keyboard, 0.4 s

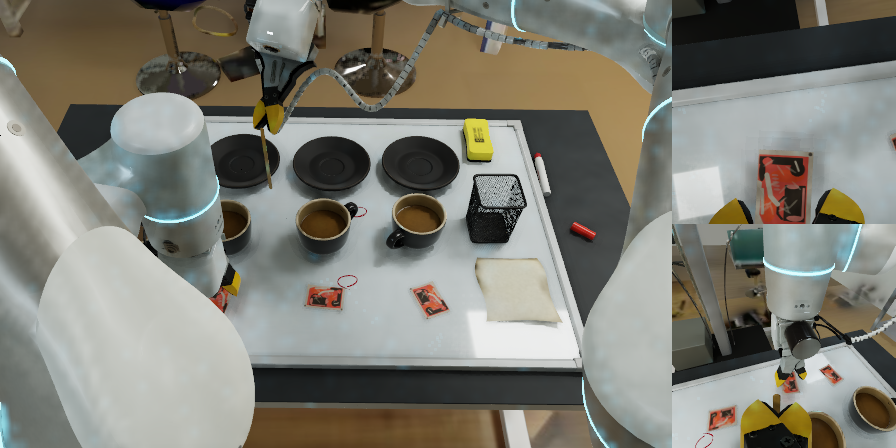R -101 554 633, -26 65 -71, -95 -3 32, 4. L -187 780 502, -1 100 -1, -98 -1 20, 44. Camera 831, 1 77 64, 100 -1 0

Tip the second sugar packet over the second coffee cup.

R> x4 L> a1 r23 s1 x7
